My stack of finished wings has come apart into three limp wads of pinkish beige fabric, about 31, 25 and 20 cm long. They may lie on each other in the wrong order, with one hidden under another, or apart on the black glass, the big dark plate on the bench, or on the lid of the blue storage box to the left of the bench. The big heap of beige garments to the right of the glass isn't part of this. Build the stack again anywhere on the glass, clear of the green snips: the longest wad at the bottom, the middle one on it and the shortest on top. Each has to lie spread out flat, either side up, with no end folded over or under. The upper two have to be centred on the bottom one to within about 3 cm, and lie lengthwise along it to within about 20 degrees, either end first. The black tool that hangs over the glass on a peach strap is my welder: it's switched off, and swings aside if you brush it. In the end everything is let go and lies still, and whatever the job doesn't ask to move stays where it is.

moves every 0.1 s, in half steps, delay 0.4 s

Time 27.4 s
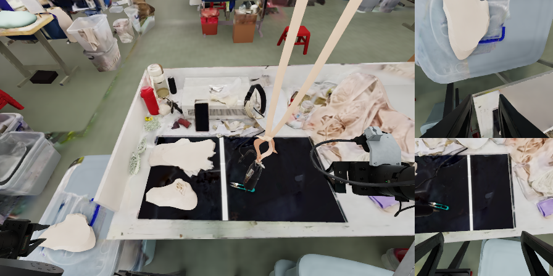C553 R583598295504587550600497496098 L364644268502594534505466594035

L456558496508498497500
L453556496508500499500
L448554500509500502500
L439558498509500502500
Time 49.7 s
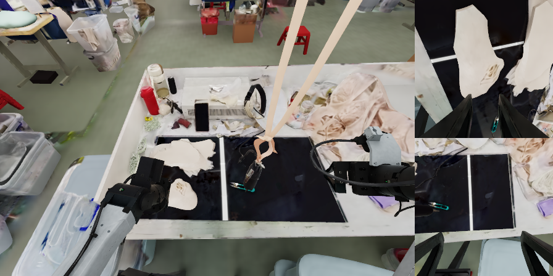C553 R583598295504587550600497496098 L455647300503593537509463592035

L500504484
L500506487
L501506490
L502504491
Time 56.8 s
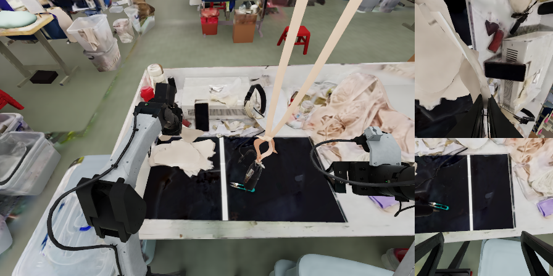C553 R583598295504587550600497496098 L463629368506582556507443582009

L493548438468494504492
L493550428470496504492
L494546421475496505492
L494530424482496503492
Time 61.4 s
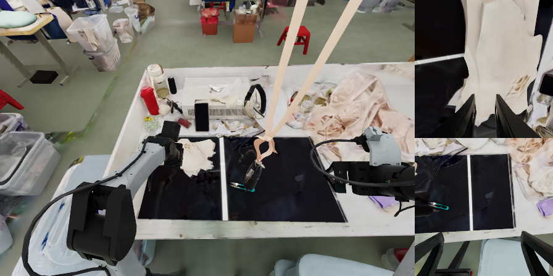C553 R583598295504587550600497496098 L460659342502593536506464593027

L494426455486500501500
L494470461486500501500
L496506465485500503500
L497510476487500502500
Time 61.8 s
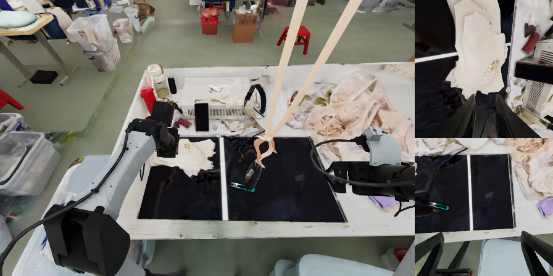C553 R583598295504587550600497496098 L460632342503591542506458591027

L499506486492500501500
L499504489
L500502494
hold
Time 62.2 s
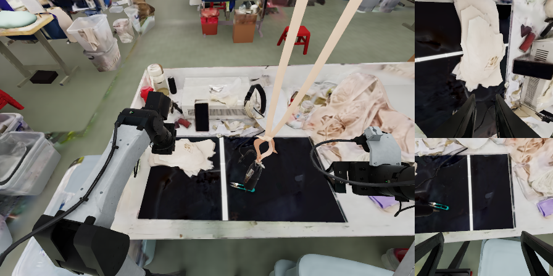C553 R583598295504587550600497496098 L459624339502592539506461592027

hold
hold
hold
hold
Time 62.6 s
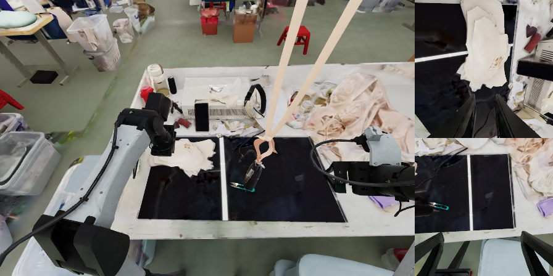C553 R583598295504587550600497496098 L459625337502593536506464593027

hold
hold
hold
hold
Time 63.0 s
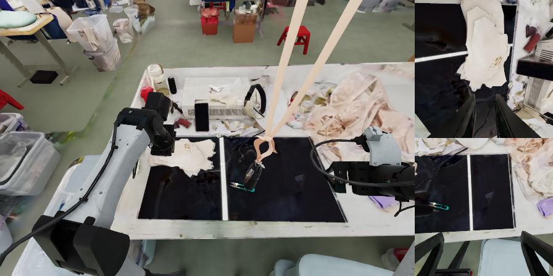C553 R583598295504587550600497496098 L459625337502593536506464593027

hold
hold
hold
hold
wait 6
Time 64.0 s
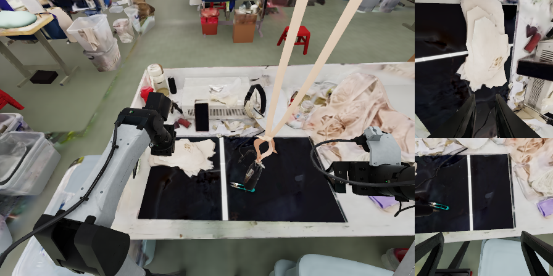C553 R583598295504587550600497496098 L459625337502593536506464593027

hold
hold
hold
hold
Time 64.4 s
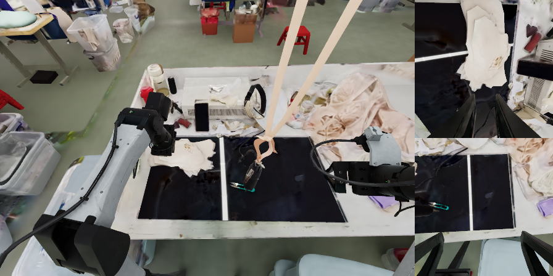C553 R583598295504587550600497496098 L459625337502593535506464593027

done
